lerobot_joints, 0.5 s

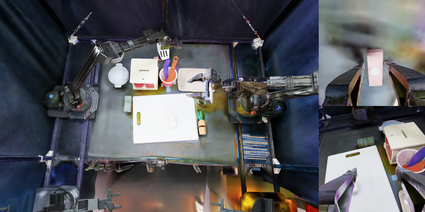R joints -7 -37 60 -56 -3 62, 24 -120 229, 4 92 -38, 99 -9 -11, 63. L joints 35 49 -34 0 74 22, 309 16 15, 0 0 -100, -98 -20 0, 33. Camera -285 1 1036, 26 2 -96, 3 -100 -1
{"right_j1.pos": -6.7, "right_j2.pos": -37.5, "right_j3.pos": 59.5, "right_j4.pos": -55.8, "right_j5.pos": -3.0, "right_j6.pos": 61.5, "right_grip.pos": 100, "left_j1.pos": 34.5, "left_j2.pos": 48.9, "left_j3.pos": -34.4, "left_j4.pos": -0.1, "left_j5.pos": 74.1, "left_j6.pos": 21.7, "left_grip.pos": 53}

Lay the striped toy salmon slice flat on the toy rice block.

{"right_j1.pos": -6.7, "right_j2.pos": -37.5, "right_j3.pos": 59.5, "right_j4.pos": -55.8, "right_j5.pos": -3.0, "right_j6.pos": 61.5, "right_grip.pos": 100, "left_j1.pos": 34.5, "left_j2.pos": 48.7, "left_j3.pos": -33.6, "left_j4.pos": -0.1, "left_j5.pos": 74.0, "left_j6.pos": 21.9, "left_grip.pos": 52}
